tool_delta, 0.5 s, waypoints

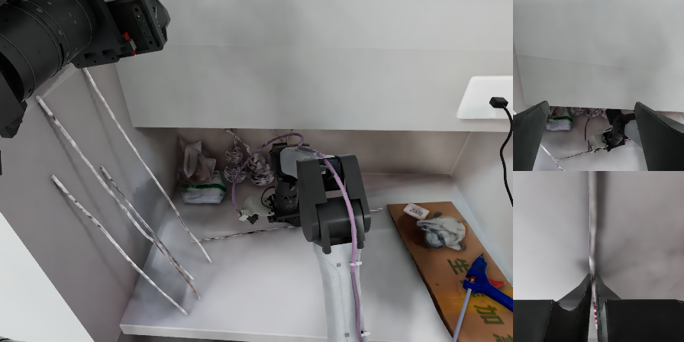R 109 707 607, 0 100 4, -23 -4 97, 4. L -149 118 404, 14 -6 99, 97 -21 -15, 87. Camera 720, 0 65 76, 100 0 0

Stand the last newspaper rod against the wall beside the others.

R537459459482503516496 L500500500500500500500
